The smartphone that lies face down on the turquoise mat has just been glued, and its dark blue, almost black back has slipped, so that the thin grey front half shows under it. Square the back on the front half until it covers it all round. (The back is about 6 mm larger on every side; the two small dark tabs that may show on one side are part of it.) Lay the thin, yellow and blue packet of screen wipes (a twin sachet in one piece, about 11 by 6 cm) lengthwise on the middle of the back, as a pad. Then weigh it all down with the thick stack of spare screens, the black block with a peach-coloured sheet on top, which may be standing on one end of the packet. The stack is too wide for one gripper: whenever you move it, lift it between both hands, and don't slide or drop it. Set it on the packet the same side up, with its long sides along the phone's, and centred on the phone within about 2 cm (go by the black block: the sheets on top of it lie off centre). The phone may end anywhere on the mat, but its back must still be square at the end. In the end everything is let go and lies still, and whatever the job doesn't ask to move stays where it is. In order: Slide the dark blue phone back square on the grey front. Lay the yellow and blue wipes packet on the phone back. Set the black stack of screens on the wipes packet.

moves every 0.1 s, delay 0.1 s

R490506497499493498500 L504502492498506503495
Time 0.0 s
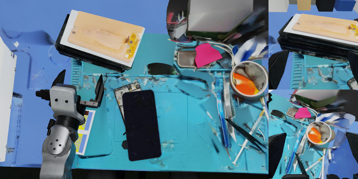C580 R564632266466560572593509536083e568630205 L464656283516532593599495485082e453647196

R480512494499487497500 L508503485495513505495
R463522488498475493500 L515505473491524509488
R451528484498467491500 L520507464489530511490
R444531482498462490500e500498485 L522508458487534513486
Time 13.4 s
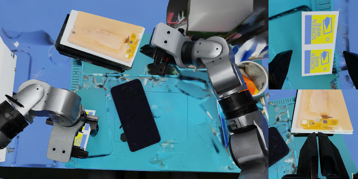C580 R496659297419554524530504595002e546630242 L457670251494598480403499523073e428615239

R499498501 L502499500
R499498501 L502499500
R499498501
R499498501
R499498501 L500505501500501499500
L498511502
L496514502
L496512502
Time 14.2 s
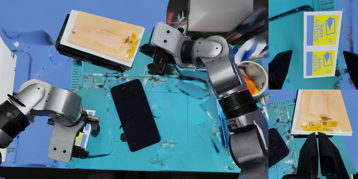C580 R496658297419554524530504595002e546629242 L457673251496598479403501523073e428616239

L498508502501500500494e501497503
L499506502501500500494e501495504
L497505500500500501488
L497504499499500501488
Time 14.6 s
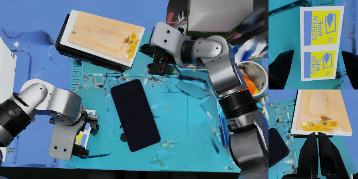C580 R496658297419554524530504595002e546629242 L457674251497598480403502523066e429616240

L496502499500500501488
L497502499500500501488
L498499499500500501488
L499495499500500501488
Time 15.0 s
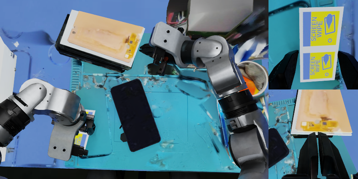C580 R496658297419553524530504595002e546629242 L457674251497598479403502523054e428615240

L499485499500500501494
L500475499499500500494
L525476505492490499494
L550481511484479498504e532490534
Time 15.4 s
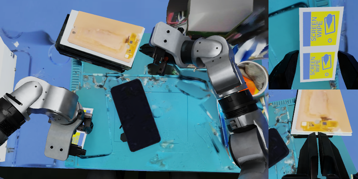C580 R496658297419553524530504595002e546629242 L457669252496598480403501523054e429613241

L564485515478471498500e546494539
L560487516476468501500
L559491515476467500500
L558491518478468500500
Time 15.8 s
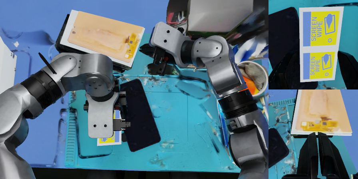C580 R496658297419553524530504595002e546629242 L480663257506591458400504494054e444611252

L535500515485477500500
L514509510492486500500
L499508506498493501500
L499504502
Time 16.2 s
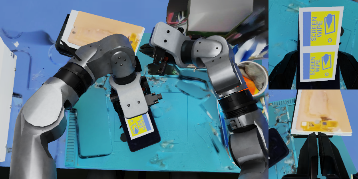C580 R496658297419553524530504595002e546629242 L492664261517583446405500469054e457615255

hold
hold
hold
L500504502510500504500
L500508503520499507500
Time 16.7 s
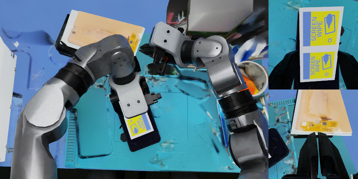C580 R496658297419553524530504595002e546629242 L493665261519583448406500466054e456614255

L498514501528501512500
L501516498529502512500
L502515499520502508500
L501512501510501503500
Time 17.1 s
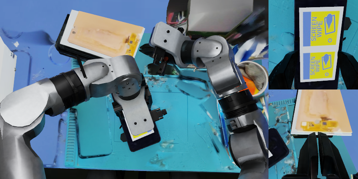C580 R496658297419553524530504595002e546629242 L492669260508596472406499467054e451609255

L500507504504500501515
L501504502502500500515
L501501503501500500512
L501499502
